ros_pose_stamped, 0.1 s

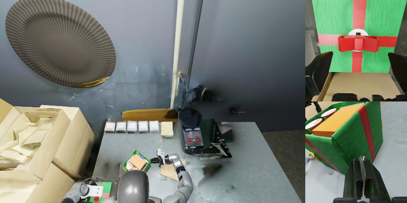R 288 -55 68, 3 96 -27, 94 -12 -33, 0. L 106 288 67, -3 -16 -99, -100 4 2, 81. Camera -50 -46 1071, 66 -4 -75, -4 -100 1
right_pose: {position: {x: 0.2879, y: -0.0547, z: 0.0678}, orientation: {x: -0.660, y: -0.446, z: -0.353, w: 0.490}}
right_gripper: {position: 0.0000}
left_pose: {position: {x: 0.1058, y: 0.2880, z: 0.0671}, orientation: {x: 0.691, y: -0.718, z: 0.048, w: 0.065}}
left_gripper: {position: 0.0808}

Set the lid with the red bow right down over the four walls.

left_pose: {position: {x: 0.1045, y: 0.2776, z: 0.0640}, orientation: {x: 0.691, y: -0.719, z: 0.045, w: 0.065}}
left_gripper: {position: 0.0814}
